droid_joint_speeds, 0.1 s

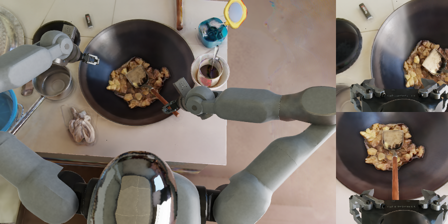R joints 41 51 -96 122 125 -27 35, 412 -54 115, 32 29 -90, 65 -76 -1, 102. L joints -58 -36 118 -93 -132 40 -20, 566 327 144, 34 -6 -94, -17 -99 0, 101. Camera 4 -45 1211, 31 1 -95, 6 -100 1

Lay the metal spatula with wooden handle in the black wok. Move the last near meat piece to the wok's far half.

[0.00, 0.00, -0.02, -0.01, -0.01, 0.01, -0.02, 0.00, 0.00, 0.00, 0.00, 0.00, 0.00, 0.00, 0.00, 0.00]
